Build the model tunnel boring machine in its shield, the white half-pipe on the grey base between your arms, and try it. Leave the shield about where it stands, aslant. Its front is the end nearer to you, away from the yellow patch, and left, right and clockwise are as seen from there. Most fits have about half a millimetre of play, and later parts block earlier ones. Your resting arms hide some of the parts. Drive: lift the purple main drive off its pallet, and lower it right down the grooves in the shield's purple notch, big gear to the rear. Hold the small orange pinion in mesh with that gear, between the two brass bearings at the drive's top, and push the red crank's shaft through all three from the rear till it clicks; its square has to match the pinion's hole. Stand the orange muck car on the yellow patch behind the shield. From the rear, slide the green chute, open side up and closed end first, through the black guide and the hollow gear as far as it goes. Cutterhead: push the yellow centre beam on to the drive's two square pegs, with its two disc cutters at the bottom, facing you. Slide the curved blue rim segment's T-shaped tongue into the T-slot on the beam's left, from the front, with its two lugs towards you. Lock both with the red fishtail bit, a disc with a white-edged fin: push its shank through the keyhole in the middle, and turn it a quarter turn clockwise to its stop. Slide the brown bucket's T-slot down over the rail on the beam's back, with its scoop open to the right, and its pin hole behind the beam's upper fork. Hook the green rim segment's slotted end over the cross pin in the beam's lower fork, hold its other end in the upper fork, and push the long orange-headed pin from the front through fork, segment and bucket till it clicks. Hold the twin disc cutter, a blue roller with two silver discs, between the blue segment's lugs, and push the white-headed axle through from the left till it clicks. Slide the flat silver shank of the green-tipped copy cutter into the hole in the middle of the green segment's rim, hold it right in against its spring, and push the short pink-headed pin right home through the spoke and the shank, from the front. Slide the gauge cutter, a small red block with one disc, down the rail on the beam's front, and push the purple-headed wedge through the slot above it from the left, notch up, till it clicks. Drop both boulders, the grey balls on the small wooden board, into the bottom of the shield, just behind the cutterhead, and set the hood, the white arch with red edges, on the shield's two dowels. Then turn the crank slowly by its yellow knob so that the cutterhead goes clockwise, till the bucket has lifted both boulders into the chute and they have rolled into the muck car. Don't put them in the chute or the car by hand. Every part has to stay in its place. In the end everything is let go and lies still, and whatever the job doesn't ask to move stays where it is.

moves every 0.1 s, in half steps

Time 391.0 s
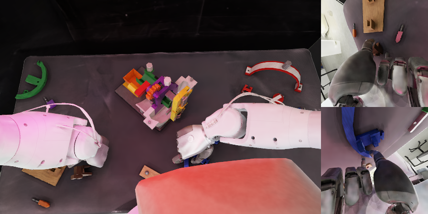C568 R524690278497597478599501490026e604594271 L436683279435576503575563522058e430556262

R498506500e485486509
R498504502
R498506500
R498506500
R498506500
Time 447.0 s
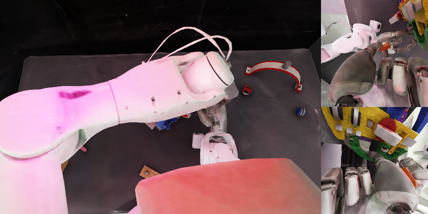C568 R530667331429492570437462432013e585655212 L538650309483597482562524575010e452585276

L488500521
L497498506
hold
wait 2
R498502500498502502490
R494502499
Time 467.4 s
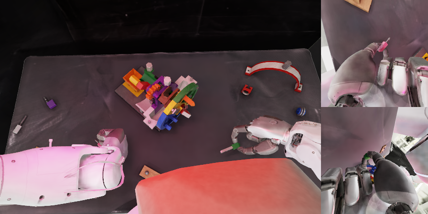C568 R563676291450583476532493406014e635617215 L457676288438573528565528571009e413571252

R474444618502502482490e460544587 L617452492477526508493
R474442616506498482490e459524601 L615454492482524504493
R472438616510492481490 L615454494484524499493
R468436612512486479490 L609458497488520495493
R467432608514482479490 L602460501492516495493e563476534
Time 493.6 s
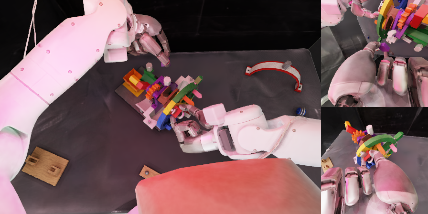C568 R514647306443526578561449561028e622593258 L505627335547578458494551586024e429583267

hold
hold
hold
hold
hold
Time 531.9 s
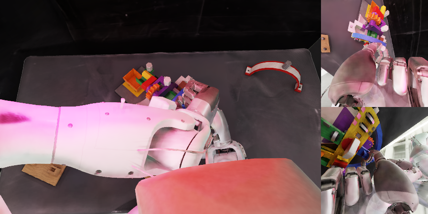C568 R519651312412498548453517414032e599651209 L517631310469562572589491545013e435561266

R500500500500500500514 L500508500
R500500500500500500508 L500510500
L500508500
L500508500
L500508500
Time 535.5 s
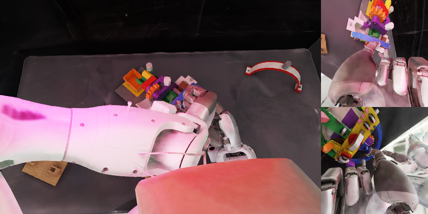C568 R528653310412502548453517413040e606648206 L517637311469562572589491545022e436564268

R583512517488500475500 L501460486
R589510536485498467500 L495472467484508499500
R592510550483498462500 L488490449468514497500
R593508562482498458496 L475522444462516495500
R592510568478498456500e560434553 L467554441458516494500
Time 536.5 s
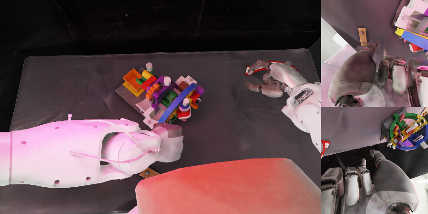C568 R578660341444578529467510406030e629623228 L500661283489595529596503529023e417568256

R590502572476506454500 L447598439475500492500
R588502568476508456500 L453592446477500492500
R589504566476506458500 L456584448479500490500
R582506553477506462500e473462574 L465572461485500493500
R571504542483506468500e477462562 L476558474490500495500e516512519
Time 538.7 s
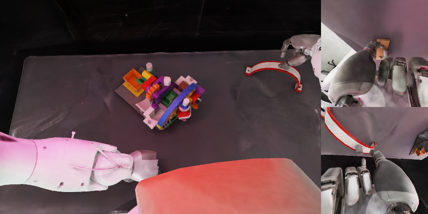C568 R609664359488599505463501407030e621613252 L488690269497599509596500528023e423575262

L500504502
L500504500500500500489
L500502498500500500489
L500502498500500500491e519490512
L500502498500500500495e523488514
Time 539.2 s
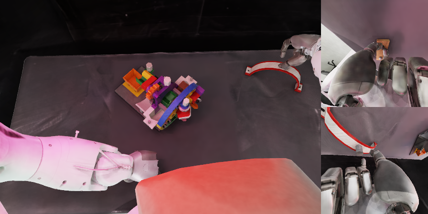C568 R609664359488599505463501407030e621613252 L488691269497599510596500528009e426574264

L500500498500500500491
L500500498500500500493
L500500500500500500494
L500500500500500500494e510494505
Le510494505
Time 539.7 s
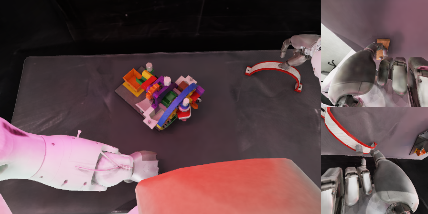C568 R609664359488599505463501407030e621613252 L488691268497599510596500528008e427572265

hold
hold
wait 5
L500482502500498498494
L500464504
L498444524500488496494
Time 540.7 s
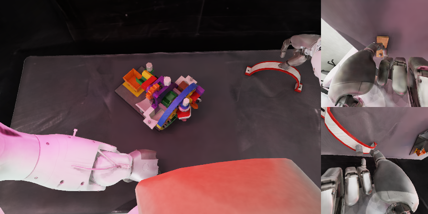C568 R609664359488599505463501407030e621613252 L488685270498600509595499531008e426568263

L497432540503478492494
L495420556503470488494e468448457
L494410568503464486494e464450449
L498408574505462486494
L498410574505462484494
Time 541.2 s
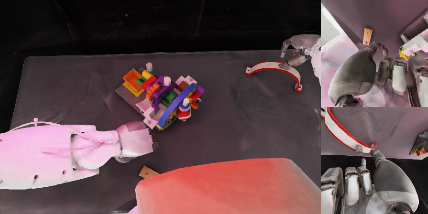C568 R609664359488599505463501407030e621613252 L488663286506599513580487558008e417557251

L504422573505466484494
L508432573505468486494
L518448572503468490494
L526462571501470492494
L531492555501480494494
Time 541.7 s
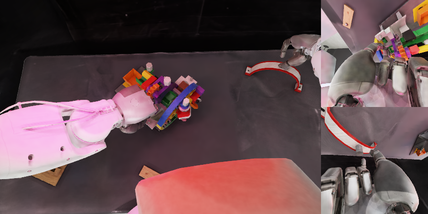C568 R609664359488599505463501407030e621613252 L492649305512597519558478578008e416555249

L535514541500484496494
L521532518500492500494
L504544502
L500528500
L500508498
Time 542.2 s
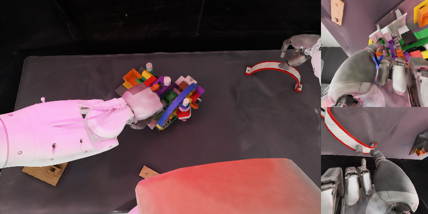C568 R609664359488599505463501407030e621613252 L496655308512597520554477581008e421558256

hold
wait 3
L500500500500500500514
L500500502500500500506
L498498502500500500514
L494496499498500500511
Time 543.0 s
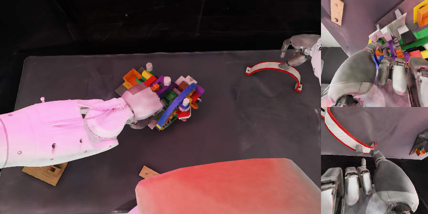C568 R609664359488599505463501407030e621613252 L495655309512597519554477581018e421558255

L493476489498500500506
L492458481
L480468458496502496500
L466486435491504491500
L479520418485508491500
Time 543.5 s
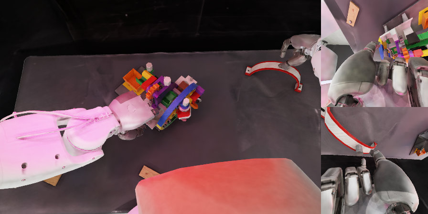C568 R609664359488599505463501407030e621613252 L491650297516598513555480581020e413556246

L498548411481510492500
L514570409476512494500
L524584410474514494500
L530590412474514496500
L534592415474514498500
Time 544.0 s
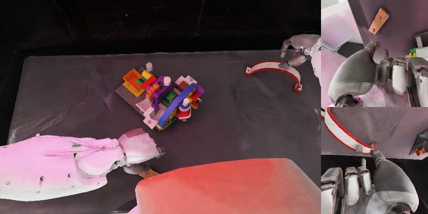C568 R609664359488599505463501407030e621613252 L496670273522597489564494577020e415566253

L530584426480512498500
L525574440484510497500
L515560463490506497500
L508548479494504499500
L503526492
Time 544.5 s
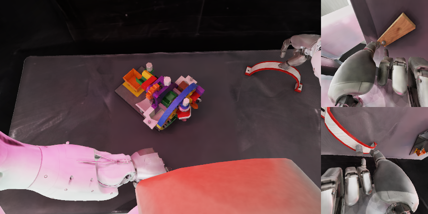C568 R609664359488599505463501407030e621613252 L500687262522595478568501573020e422578262

L502506498
hold
hold
hold
hold
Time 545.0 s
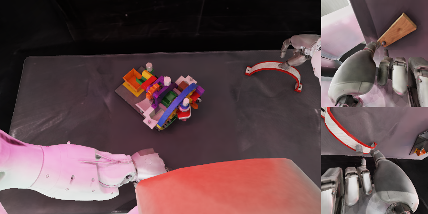C568 R609664359488599505463501407030e621613252 L500687262522595477569501573020e423579262

hold
hold
hold
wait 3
L500502500
L498506500
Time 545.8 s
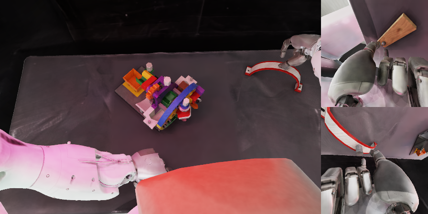C568 R609664359488599505463501407030e621613252 L500688262522595477568501573020e423579262

L498508500
L500508500
L500506500
L500504500
L500506500
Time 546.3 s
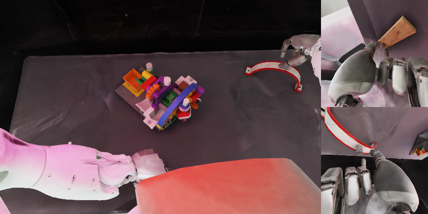C568 R609664359488599505463501407030e621613252 L500689262522595477569501573020e423581263

L500508500
L500506500
hold
L500504500
L502504500502498500491
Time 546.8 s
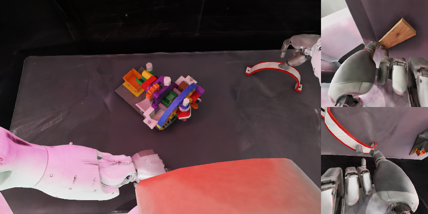C568 R609664359488599505463501407030e621613252 L500691262522595478568501573020e424582263

L502502498502498500491
L502500498500500500492
L500502498500500500495
L500500498500500500491
L502500498500500500494
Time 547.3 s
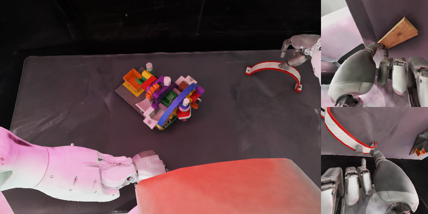C568 R609664359488599505463501407030e621613252 L500691261522595478568501573008e424581263

L500500498500500500495
L500500500500500500495
L500500500500500500495
hold
L498482504
L497464506
L490446527506492501495
L482432547510486503495
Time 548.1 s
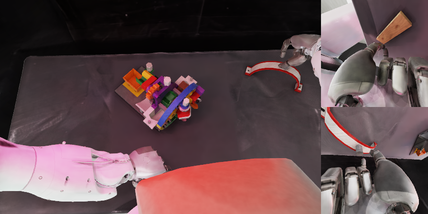C568 R609664359488599505463501407030e621613252 L499682265523596481565500576008e420575259

L474418566514482503495
L469410578518478504495
L471410584520476504495
L474412588520476504495
L480422587518478504495
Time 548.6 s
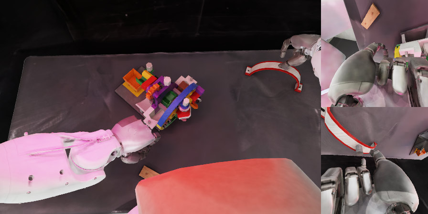C568 R609664359488599505463501407030e621613252 L492659286521598501549489587008e412561247

L487432583516480503495
L501450584514482503495
L515464584514484505495
L525492564510488505495
L532514545506492503495
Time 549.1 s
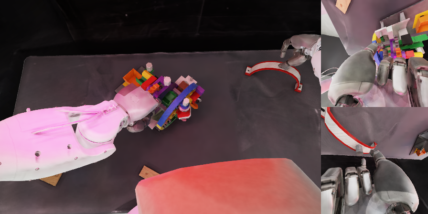C568 R609664359488599505463501407030e621613252 L495650306516598515536480591008e416557251

L520532522
L506544503
L500528498
L500506500
hold
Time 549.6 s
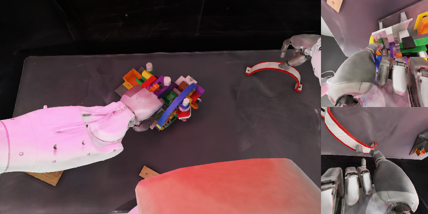C568 R609664359488599505463501407030e621613252 L496656308516598516535480591007e420560256

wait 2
R510506497 L500500500500500500514
R521512494 L500500500500500500507
R523512492 L496498500500500500514
R521510494 L494498499500500500511
R518510496 L493480491500500500505
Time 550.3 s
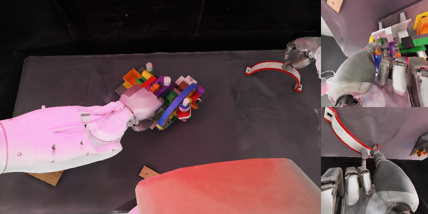C568 R613666358488599506463501407030e622613250 L496655307516597516535479591020e419560254

R514508495 L494460481
R510506497 L485438491502508496500
R508506497 L476422504505514490500
R502504498500500500490 L469426537509518487507
R500502498500500500490 L466438565511522485507
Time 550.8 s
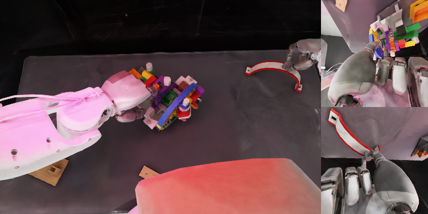C568 R615667357488599506463501407022e623613250 L490638311525595518544472585025e412557244

R498502500500500500489 L466468589511524487500
R498502500500500500494 L467496606509524489500
R498502500500500500493 L484526593507520493500
R498502500500500500493 L501542580505516492500
R500502500500500500493 L510544551502510496500
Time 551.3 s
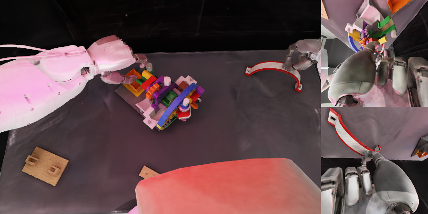C568 R615668357488599506463501407018e623613250 L485640335537591519556462574026e419563256

L518544524500506498500
L511524511
L504508500
hold
hold
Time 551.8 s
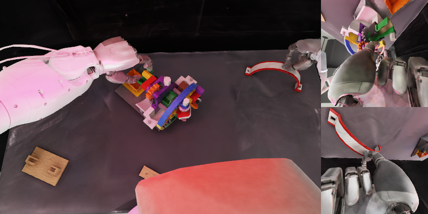C568 R615668357488599506463501407018e623613250 L487645338538591519557461572026e422567260

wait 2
R492478497
R486454495500498502490
R462434493501488508490
R439426487501480512490
R421422483501474516490
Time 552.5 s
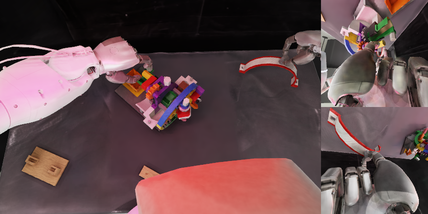C568 R603653355481598504474498404018e625610249 L487645338538591519557461572026e422567260

R411420480502472518490
R406422478503472516490
R406428476503472516490
R402428475502470518490e501474512
R400430475503470516490e499470516
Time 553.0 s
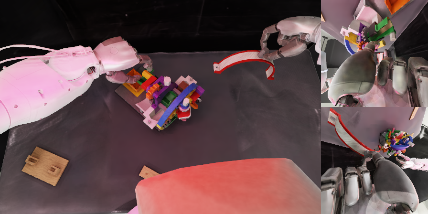C568 R577634348464593498501498400018e625606251 L487645338538591519557461572026e422567260

R402432473505470512490
R400440469503468512490
R408450470503470508490
R414456470503472506490
R420464471504474502490e488474521
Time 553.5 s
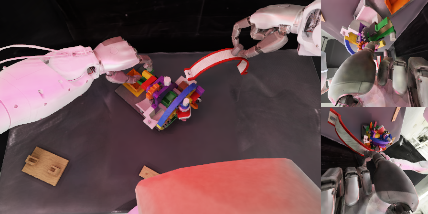C568 R552620340458590489529502404018e621603257 L487645338538591519557461572026e422567260

R422470469506474501490e488468523
R421474467506472497490
R417480465506470495490
R415490462509470491490
R413498462509470485490
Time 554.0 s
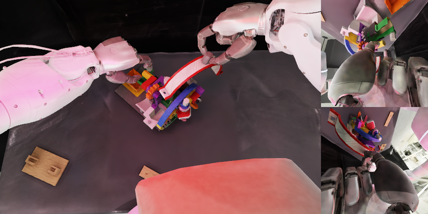C568 R530616331467593485554505416018e614598264 L487645338538591519557461572026e422567260

R415510462512472481490e463460533
R419518465514472477490e461456531
R432528472514476477490
R440542473512480479490
R467544485507490487490
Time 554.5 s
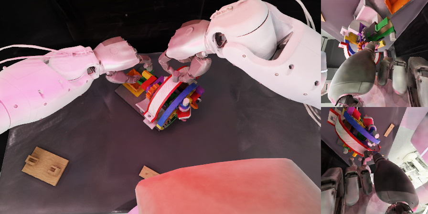C568 R511624323489599491571501430018e604592271 L487645338538591519557461572026e422567260

R488544495504496496490e496496502
R498526500e502492500
hold
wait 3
R502502500
R502506500
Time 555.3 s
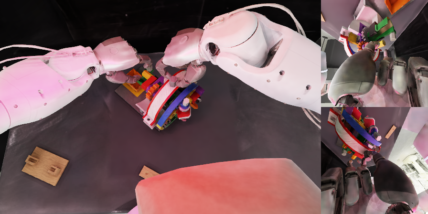C568 R511629322490599492572502431018e604591271 L487645338538591519557461572026e422567260

R500508500
R500506500
R500506500
R500508500
R502508500
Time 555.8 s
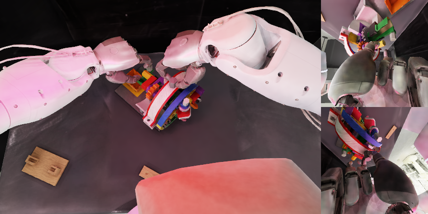C568 R511630322490599492572502431018e604592271 L487645338538591519557461572026e422567260

R502506500
R500506500e500492500
R500508500e500490502
R502506502
R500506502
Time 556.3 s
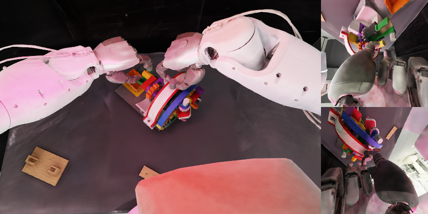C568 R511632322490599492572502431018e604591271 L487645338538591519557461572026e422567260

R500506500
R500508500
R500508500
R500506500
R500506500
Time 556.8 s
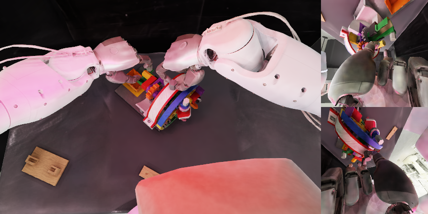C568 R511633322490599492572502431018e604592271 L487645338538591519557461572026e422567260

R500508500
R500506500
R500506500
R500506502
hold
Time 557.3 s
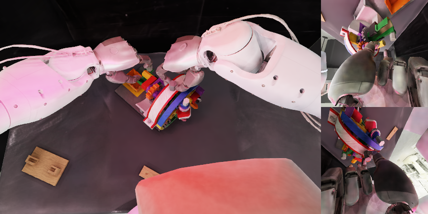C568 R511635322490599492572502431018e604592271 L487645338538591519557461572026e422567260

hold
hold
hold
R500502500500500500514
hold
R502500500500500500510 L504510502
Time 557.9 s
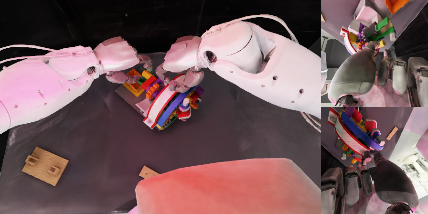C568 R511635322490599492572502431026e604592271 L487645338538591519557461573026e422567260

R504496502 L508520505
R493486491 L510520505
R482478478 L508518503
R496460476 L506512503
R516442477502496502500 L504508502
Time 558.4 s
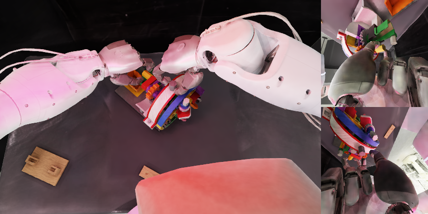C568 R510628318489599492573502432027e606590270 L489650338538591518557461572026e424570262

R561452491502496502510 L504504500500500500491
R598470501500498500510 L502502498500500500491
R620492508500502498511 L502500498500500500489
R626508509500504498508e573480442 L502500500500500500493
R616514506e561480445 L500500498500500500493
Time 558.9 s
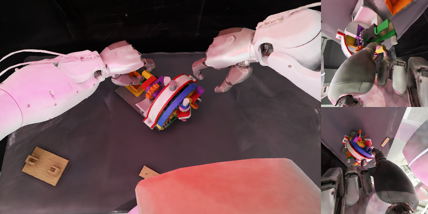C568 R537625319490599493573502432042e622586259 L489650338538590519557461573017e424570262

R602510505498504500500 L500500498500500500493
R578510503 L500502500500500500493
R558508503
R528502500
R508500501
